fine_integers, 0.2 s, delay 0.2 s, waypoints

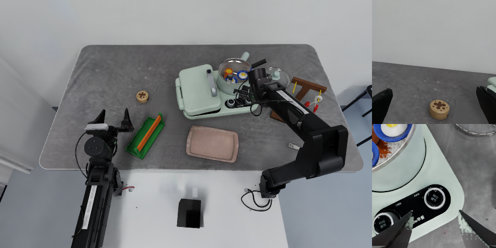R 361 -262 130, 55 -12 -83, -30 -95 -6, 48. L 245 293 190, 100 -3 5, -4 -99 14, 88. Camera -177 5 860, 49 2 -87, 2 -100 -1
36100,-26195,13036,29376,-4828,9064,4775,24495,29290,19021,20808,1134,21781,8820

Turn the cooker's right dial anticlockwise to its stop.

37317,-26121,11373,28923,-5357,7472,4739,24495,29296,19022,20809,1136,21783,8820
